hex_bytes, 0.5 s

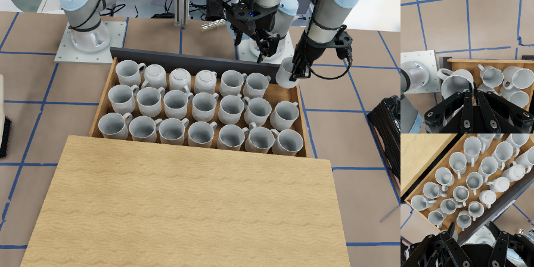R 179 541 586, 0 100 0, -67 0 74, 87. L 344 616 572, 0 100 4, -5 4 -100, 8. Camera 795, 6 87 49, 100 -7 0

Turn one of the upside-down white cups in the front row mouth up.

8818EE9158008008000008048168F18068067FEFFF
